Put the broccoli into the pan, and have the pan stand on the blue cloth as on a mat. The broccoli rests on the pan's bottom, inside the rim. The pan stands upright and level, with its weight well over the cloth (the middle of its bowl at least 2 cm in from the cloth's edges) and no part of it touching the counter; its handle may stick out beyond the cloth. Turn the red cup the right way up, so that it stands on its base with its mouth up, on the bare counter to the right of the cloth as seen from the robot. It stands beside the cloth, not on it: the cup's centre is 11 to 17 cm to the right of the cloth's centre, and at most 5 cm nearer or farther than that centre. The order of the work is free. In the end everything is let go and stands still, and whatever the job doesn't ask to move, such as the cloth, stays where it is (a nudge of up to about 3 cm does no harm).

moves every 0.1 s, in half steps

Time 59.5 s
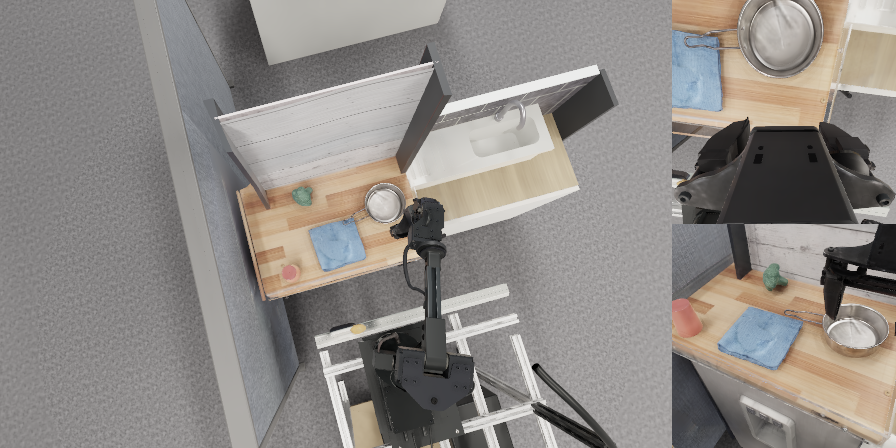C581 R546718282494600503407496464056

R492508512499510499473
R479514527500520497473
R470522535500526494486
R464524540501528493500
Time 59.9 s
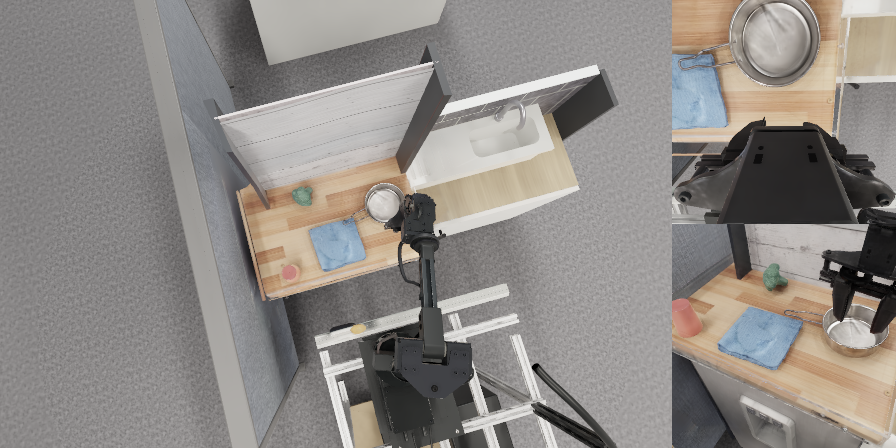C581 R544720283496600500402496479030

R460526542503530494500
R461526541500532494500
R461526541500530494500
R461526541501530493500
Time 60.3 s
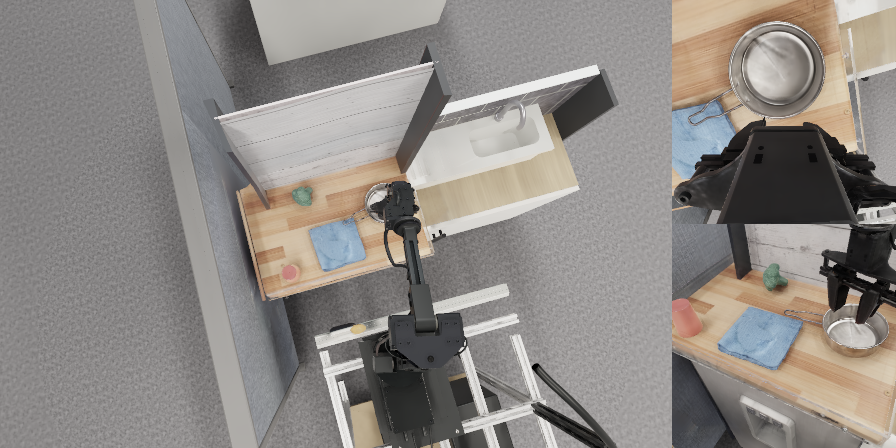C581 R538725289502600498400502505030

R459528541501530493500
R460526539501526496500
R472516526501514499500
R476514522500514497500
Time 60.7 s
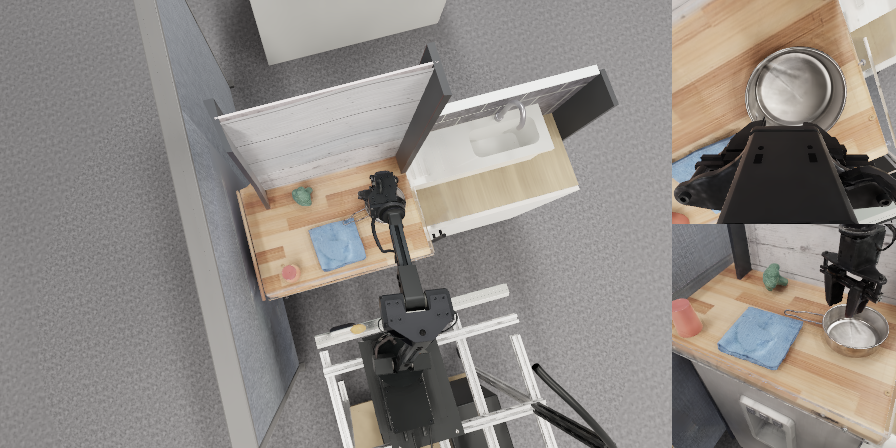C581 R532730294506600497403506524030

R477512525501518496500
R477514525503514497500
R481512517501512499500
R486504512
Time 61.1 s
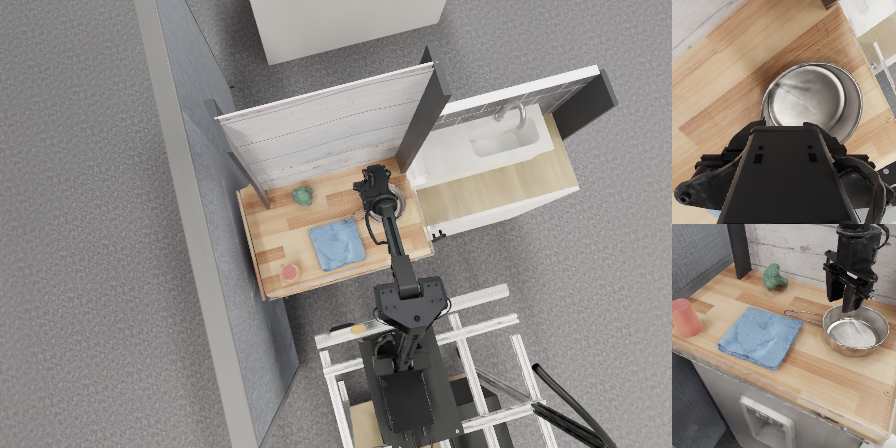C581 R529733298507600497407508536030

R488504510500504497500
R485504513500508497500
R483508515501508499500
R482508513501508499500
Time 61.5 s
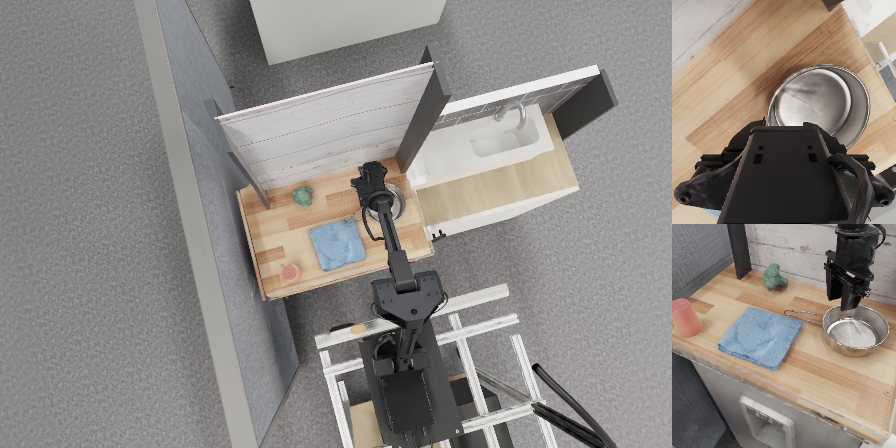C581 R528733299509600496409510541030

R483506512501508499500
R486502509
R490500507
R493500504
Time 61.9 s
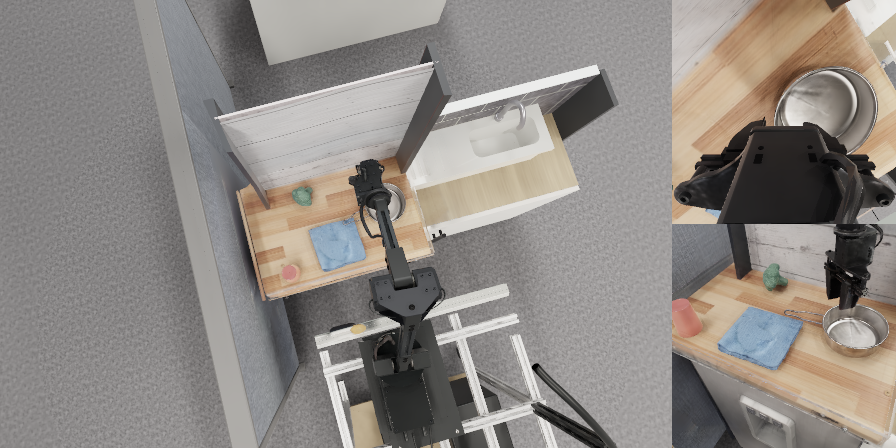C581 R527734300509599496411510544030

R493500504
R493500504
R493500504
R494500503
hold
